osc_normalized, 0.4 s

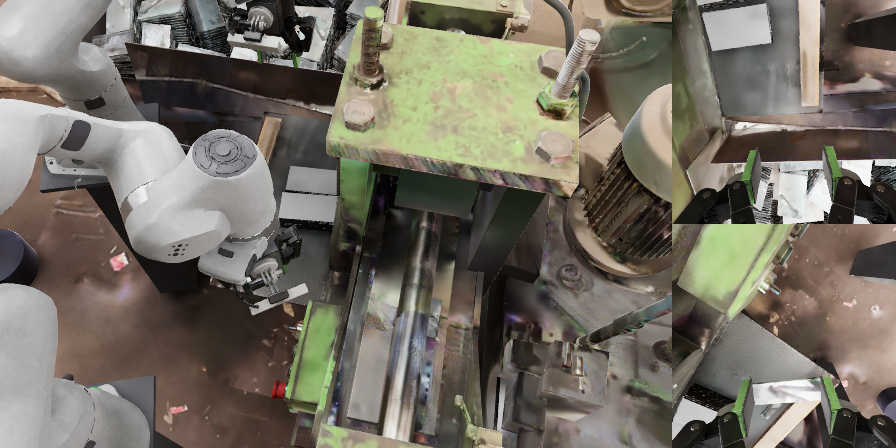R 284 -100 129, 2 0 -100, -95 -31 -2, 62. L 352 284 224, 1 0 -100, -95 32 -1, 59. Camera 347 -490 974, 7 48 -87, 99 -14 0

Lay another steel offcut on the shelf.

[0.085, 0.188, -0.209, 0.000, -0.001, -0.116, 0.52, 0.000, 0.000, 0.000, 0.000, 0.000, 0.000, -0.37]
